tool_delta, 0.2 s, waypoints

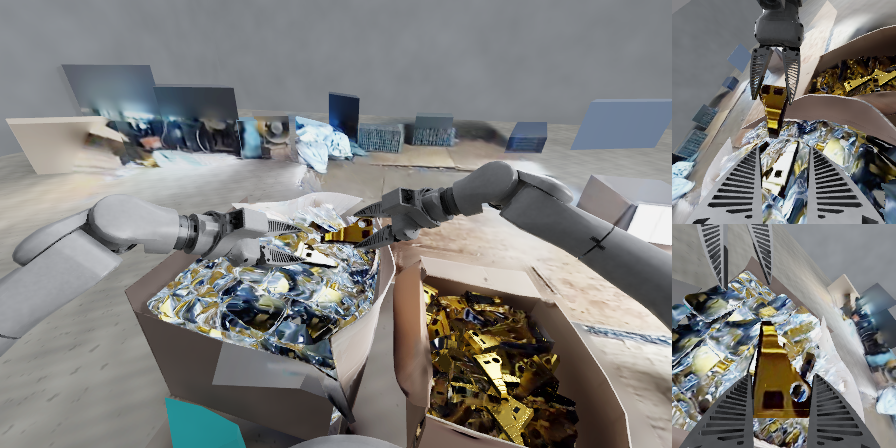R 63 370 603, -67 57 48, 2 -63 78, 77. L -88 361 522, 65 50 58, 18 63 -75, 62. Base. Camera 1073, 0 50 86, 100 -1 0

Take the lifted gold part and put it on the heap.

R509496507500500499460 L503494507500500501501 B500500500
